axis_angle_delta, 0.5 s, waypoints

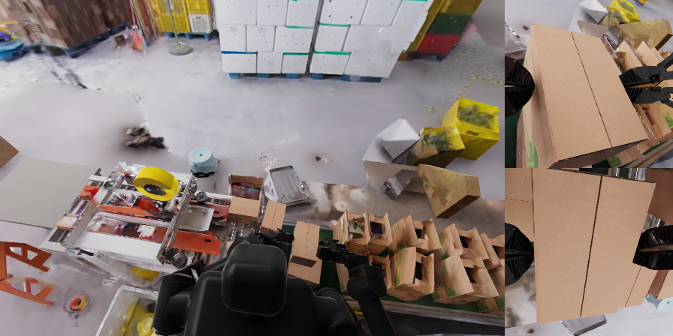R 337 -313 390, 52 31 -79, 85 -14 51, 0. L 365 -166 385, 37 -70 -60, -78 12 -61, 0. Camera -78 -1 1472, 63 4 -78, 8 -100 1

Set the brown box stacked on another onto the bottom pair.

right position: -0.2 -3.1 -11.4; rotation: 0.17 -0.08 -0.98 3.0
left position: -0.3 -6.5 -10.6; rotation: -0.08 -0.03 -1.00 5.0
